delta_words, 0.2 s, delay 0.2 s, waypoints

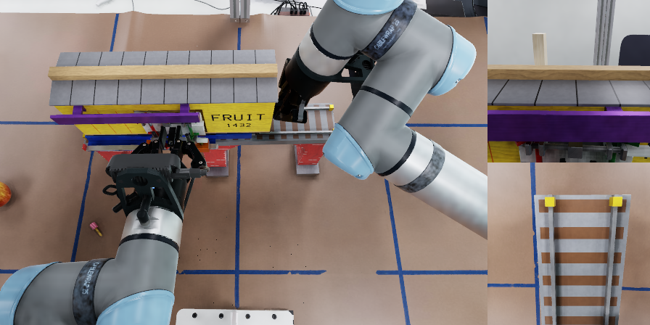R 78 566 321, -26 97 -1, 2 0 -100, 21. L -123 501 237, -2 37 93, 100 0 2, 25. Camera 806, 1 94 35, 100 -1 0

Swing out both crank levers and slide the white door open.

R up 1 tipaway 0 close 21 L near 9 tipnear 1 open 18
